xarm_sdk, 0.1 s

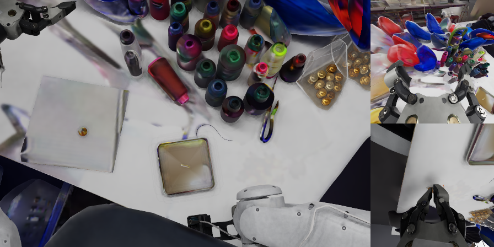R 221 -132 41, 0 0 -100, 88 48 -1, 2. L 462 336 321, 93 -28 -25, -28 -96 3, 120. Camera 199 -6 1025, 16 6 -98, 34 -94 0
right.set_servo_cartesian([220.7, -132.4, 41.4, -179.7, 0.1, 118.6])
right.set_gripper_position(12)
left.set_servo_cartesian([461.6, 336.4, 321.1, 172.3, -75.3, -8.9])
left.set_gripper_position(850)

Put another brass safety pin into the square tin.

right.set_servo_cartesian([229.5, -112.6, 52.3, -179.7, 0.1, 118.5])
right.set_gripper_position(0)
